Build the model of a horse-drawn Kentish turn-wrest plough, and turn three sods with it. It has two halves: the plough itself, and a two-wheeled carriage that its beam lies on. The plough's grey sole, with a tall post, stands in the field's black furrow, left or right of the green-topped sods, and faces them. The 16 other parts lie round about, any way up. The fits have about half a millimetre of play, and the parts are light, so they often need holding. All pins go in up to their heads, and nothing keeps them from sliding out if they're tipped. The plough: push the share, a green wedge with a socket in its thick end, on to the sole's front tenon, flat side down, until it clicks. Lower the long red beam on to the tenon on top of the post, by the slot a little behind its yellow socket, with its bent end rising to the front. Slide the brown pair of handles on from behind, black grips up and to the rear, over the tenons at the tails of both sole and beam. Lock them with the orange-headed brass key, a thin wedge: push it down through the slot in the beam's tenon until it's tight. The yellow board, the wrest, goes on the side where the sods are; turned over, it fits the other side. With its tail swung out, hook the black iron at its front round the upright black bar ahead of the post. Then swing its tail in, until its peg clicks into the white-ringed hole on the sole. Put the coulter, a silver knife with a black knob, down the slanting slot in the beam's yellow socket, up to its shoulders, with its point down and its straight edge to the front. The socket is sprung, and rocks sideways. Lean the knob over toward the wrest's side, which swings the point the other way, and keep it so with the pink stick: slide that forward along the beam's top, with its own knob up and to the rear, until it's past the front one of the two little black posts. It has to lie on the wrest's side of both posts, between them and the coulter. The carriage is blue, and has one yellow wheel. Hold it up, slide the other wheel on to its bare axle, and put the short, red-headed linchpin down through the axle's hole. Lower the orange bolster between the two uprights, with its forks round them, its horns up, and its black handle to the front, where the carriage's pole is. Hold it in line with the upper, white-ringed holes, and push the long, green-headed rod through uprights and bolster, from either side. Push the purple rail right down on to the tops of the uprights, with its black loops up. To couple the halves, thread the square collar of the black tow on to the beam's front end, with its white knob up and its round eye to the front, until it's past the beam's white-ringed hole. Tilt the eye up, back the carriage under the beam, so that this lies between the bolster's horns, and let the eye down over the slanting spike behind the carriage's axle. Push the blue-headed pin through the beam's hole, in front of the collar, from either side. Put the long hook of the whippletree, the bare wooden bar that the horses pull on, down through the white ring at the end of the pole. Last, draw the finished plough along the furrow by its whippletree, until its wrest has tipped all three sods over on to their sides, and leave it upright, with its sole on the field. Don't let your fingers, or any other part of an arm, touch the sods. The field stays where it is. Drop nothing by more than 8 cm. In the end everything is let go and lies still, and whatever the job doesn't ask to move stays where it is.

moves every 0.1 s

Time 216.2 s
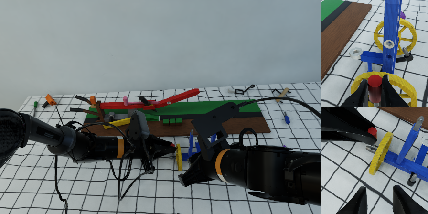C544 R516601316467577556586499551023 L504613333591536521524497403011

L500498501
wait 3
L501500499500497501490
L502501497500495501490
L501503497500495502490
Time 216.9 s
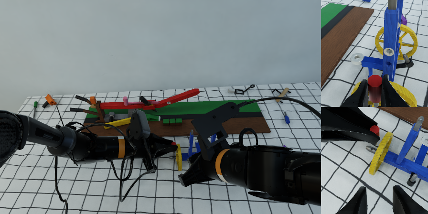C544 R516601316467577556586499551023 L505612333591534524526497404011

L499506498500497502490
L497507499499498503490
L497507498
L497507498
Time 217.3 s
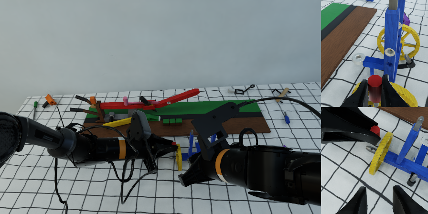C544 R516601316467577556586499551023 L505612333590535526528498404011

L498506498
L499505498
L499503499
hold
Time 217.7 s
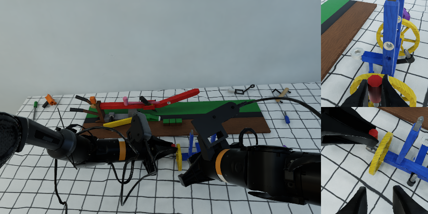C544 R516601316467577556586499551023 L505613332589537526529498404011

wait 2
L500502499
L500503499501500499490
L500505499
L500506500
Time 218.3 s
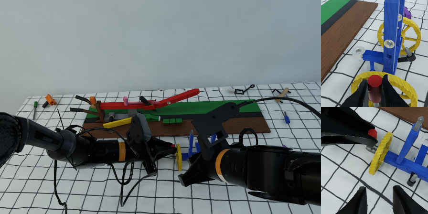C544 R516601316467577556586499551023 L505614332589537527529499404011

L501507499
L501508499
L501507499
L501506498
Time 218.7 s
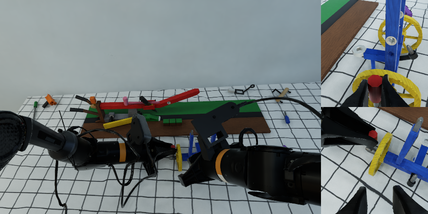C544 R516601316467577556586499551023 L505615333589536527529500404011

L501505498
L501504498
L501503498
L501503498
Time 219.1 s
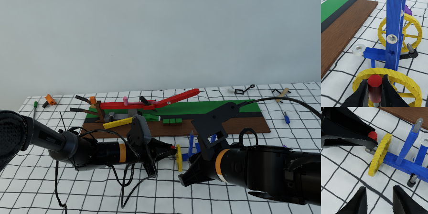C544 R516601316467577556586499551023 L505615332589536527529499404011

L501503499
hold
hold
hold
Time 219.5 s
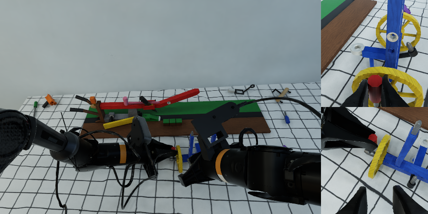C544 R516601316467577556586499551023 L505616332590536526529498404011

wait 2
L500502500
L500505500
L500505500
L500507500
L500508500
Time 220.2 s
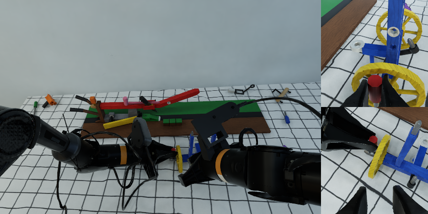C544 R516601316467577556586499551023 L505618332590536526529498404011

L500506499
L500503499
hold
hold
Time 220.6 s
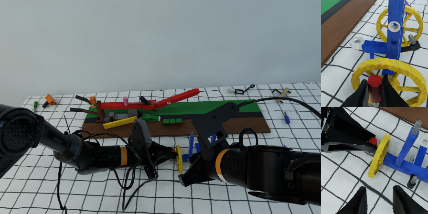C544 R516601316467577556586499551023 L505619332590536526529498404011

hold
L500501499499500500514
L500501500500500500512
L500501500500500500508
hold
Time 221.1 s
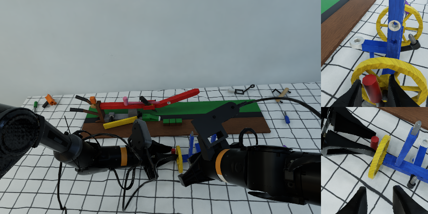C544 R516601316467577556586499551023 L505619332590536526529498404021

hold
hold
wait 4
L500500500500500500484
L500500500500500500484
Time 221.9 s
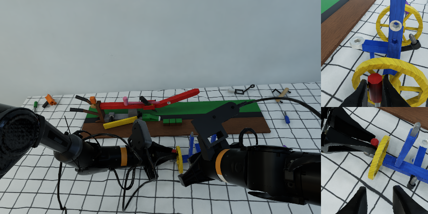C544 R516601316467577556586499551023 L505619332590536526529498404011

L500500500500500500494
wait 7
L500494500
L500489500
L499485500
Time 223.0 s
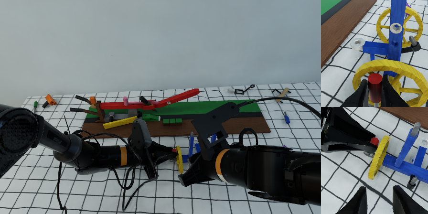C544 R516601316467577556586499551023 L505618332590535527529498404011

L498482500501500499490
L498485495502500497490
L497488492503500495490
L497490494503500495490
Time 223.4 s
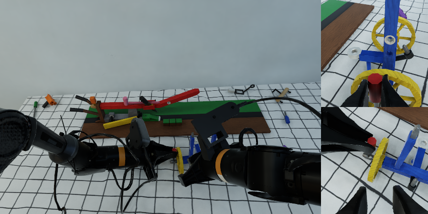C544 R516601316467577556586499551023 L505615330591532526529497404011

L498491499503500497490
L498493502502500498490
L498494503
L498495503
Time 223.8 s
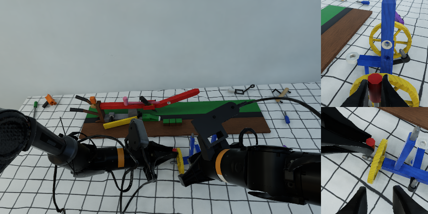C544 R516601316467577556586499551023 L505614329592530526528497404010

L498496502
L499496502
L499496501
L500497501
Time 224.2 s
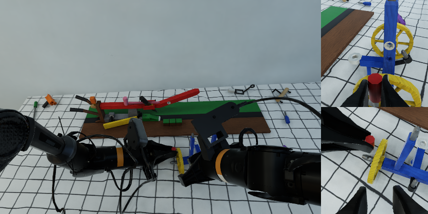C544 R516601316467577556586499551023 L505613330592529527529498404010

L500498500
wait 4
L502501496501500501490
L504501491
L503502493
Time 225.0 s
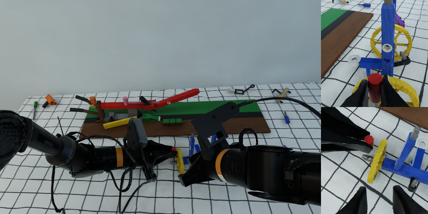C544 R516601316467577556586499551023 L505613329592529527528499404011

L502503495
L501502498
L501502498
L501502498
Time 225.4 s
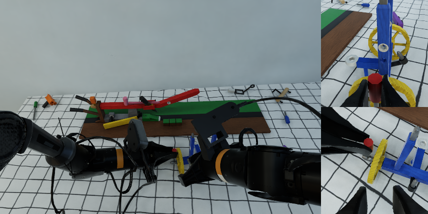C544 R516601316467577556586499551023 L505613328592529527528500404011

L501502499
L501502499
hold
hold
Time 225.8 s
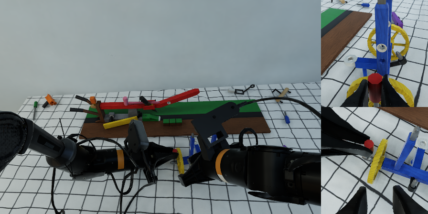C544 R516601316467577556586499551023 L505613328592529527529499404011

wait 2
L500502500
L499503500
L499504500
L500505500
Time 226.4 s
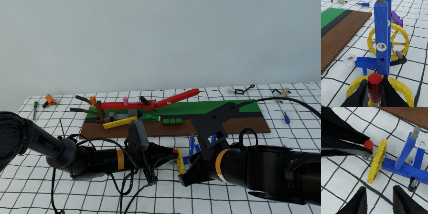C544 R516601316467577556586499551023 L505613328592529528529500404011

L500504500
L500504500
L500504499
L500504499
L500504499
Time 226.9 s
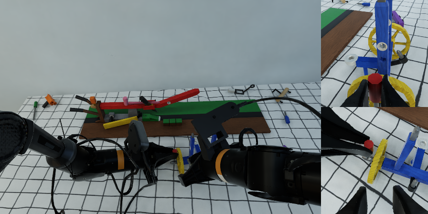C544 R516601316467577556586499551023 L505613328591529528529500404011

L500504499
L500502500
hold
hold
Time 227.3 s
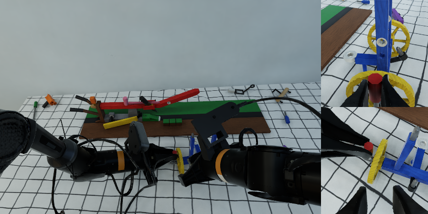C544 R516601316467577556586499551023 L505614328591530528529500404011

hold
L500501500
L500504500
L500506500
L500507500
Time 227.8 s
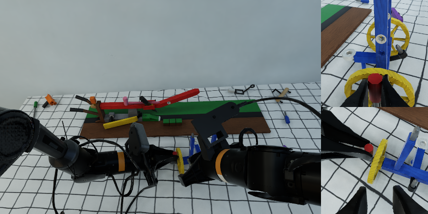C544 R516601316467577556586499551023 L505616328592530527529499404011

L500507500
L500507500
L500507500
L500507500
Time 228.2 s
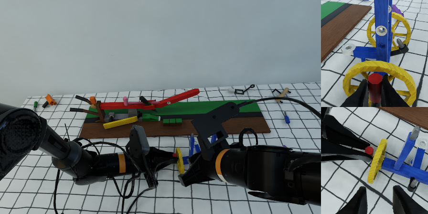C544 R516601316467577556586499551023 L505618328592530527529499404011

L500504500
hold
hold
hold
L500501500500500501514
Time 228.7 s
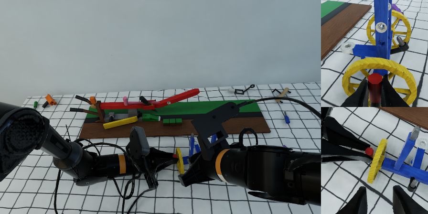C544 R516601316467577556586499551023 L505619328592529527529499404012

L500501500500500500512
L500501500500500500508
hold
hold
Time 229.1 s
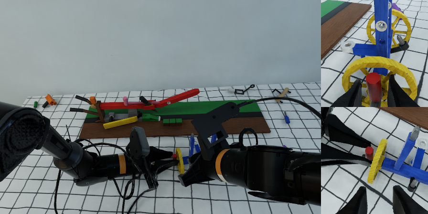C544 R516601316467577556586499551023 L505619328592529527529499404021

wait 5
R500484502501501500500 L489496498500499501500
R500468503 L477494496499499503500
R509465507497494491500 L470487505503495506500
R518469508494486483500 L469481516507491510500
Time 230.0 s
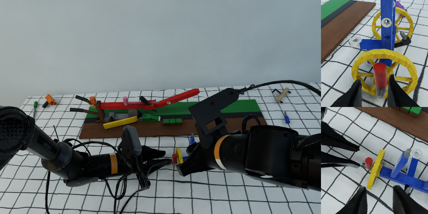C544 R516592319469578554584496553023 L499617328590532531532502405021

R522489509490474478500 L469473531511484514500
R521506508488466477500 L468467542513478516500
R514513508488458483500 L462457546513472514500
R508511508489455489500 L457449547513468513500
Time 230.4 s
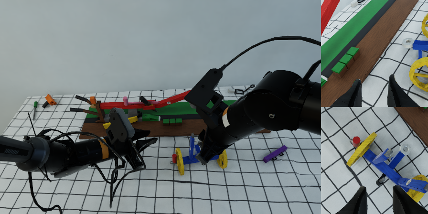C544 R522592323472590533557488581023 L489606340573539555551521417021

R501501510494453499506 L453442537511468509500
R496494511498453506506 L451438527508468507500
R494487515504454512500 L449437511505468503500
R493483518508455516500 L448437500502469499500
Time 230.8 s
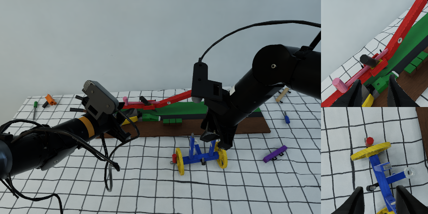C544 R521591328455589512510492599028 L473586348546538581574533442021

R494500515504466513500 L450440483498472494500
R495519510498477508500 L453444470494474490500
R497528503493488503500 L463453455490480486500
R498527498492494500500 L471461446488484484500
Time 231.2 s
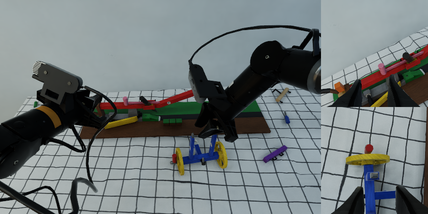C544 R520597332447585499486493599028 L459569338526539588590523464021

R498514497495497500500 L483473445488492484500
R499504497 L492481448489497486500
R499500497 L498487458492500490500
R499498497 L500489466494501491500
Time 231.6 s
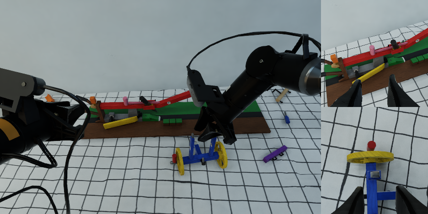C544 R520599332448585496485495599028 L456563323528545585594505467021

R499498497 L500492479497500495500
R499498497 L500493489499500497500
R499499498 L499493495
L497493497
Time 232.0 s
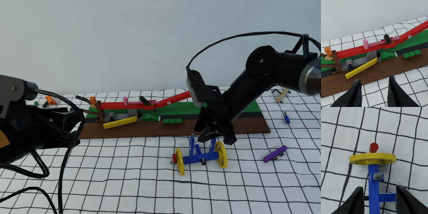C544 R519599331447585495484496599028 L457563319530547583594500466021

L497493498
L497493498
L498494498
L498496499
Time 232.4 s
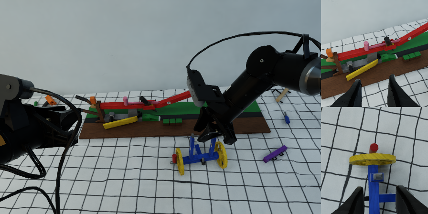C544 R519599331447584495484496599028 L456562319530546584594501466021

hold
hold
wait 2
R496508499497500498500
R491516498494500496500
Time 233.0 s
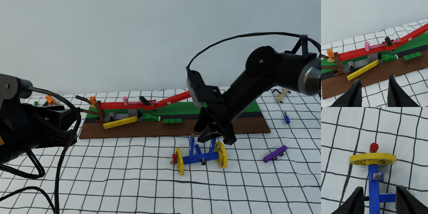C544 R519600331447585494484498599028 L456561319529546584594501466021

R487521497494500497500
R486521496497500498500
R491513498
R494507499
